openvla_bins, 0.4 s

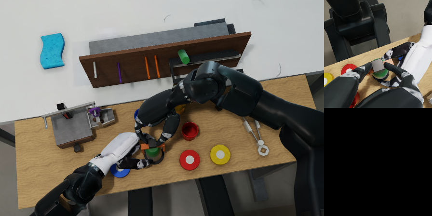R -24 85 877, -6 85 53, -98 -14 11, 20, tips 7 97 172, 8 137 186, -6 95 121, -25 98 124, -43 98 120. L -26 123 983, 83 34 44, 24 -93 27, 43, tips 4 109 164, 5 175 168, 14 112 108, 34 115 106, 51 120 104. Camera 1021, 0 -31 -95

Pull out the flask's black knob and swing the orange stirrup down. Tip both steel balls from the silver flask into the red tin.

129 125 120 128 128 128 0 128 128 128 128 128 128 128 128 128 128 128 128 128 128 128 129 129 130 129 129 128 0 128 128 128 128 128 128 128 128 128 128 128 128 128 128 128
